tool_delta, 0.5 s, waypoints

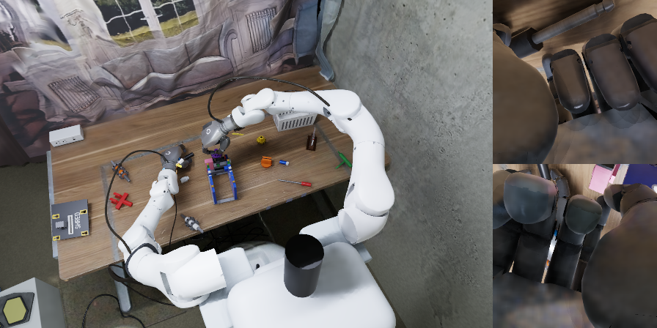R -127 1066 755, 6 99 10, 97 -4 -23, 0, tips -40 -162 224, -40 -166 224, -8 -128 156, 13 -124 144, 20 -139 139. L -274 1225 853, 28 89 36, -57 -15 81, 38, tips -56 149 226, -55 195 226, -16 144 139, 0 148 130, 17 150 127. Camera 1238, 0 83 55, 100 0 0

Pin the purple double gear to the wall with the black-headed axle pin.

R500500500500500500500t500500500i500500500 L499500496500500500501
